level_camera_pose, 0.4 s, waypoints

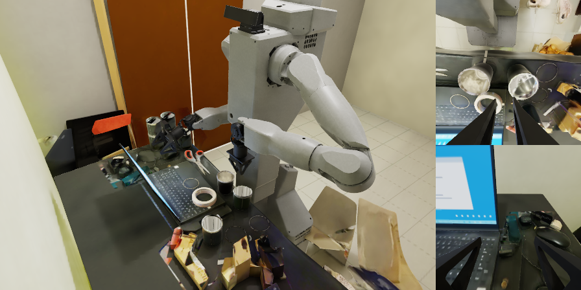R -293 825 1182, -76 36 -55, -58 1 81, 89. L 93 800 974, 1 100 0, 60 0 -80, 27. Camera 970, 0 56 83, 100 0 0
R427706546424536445442501581089 L523700493501600500560500420027

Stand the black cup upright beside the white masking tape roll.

L523700494501600501560500420028
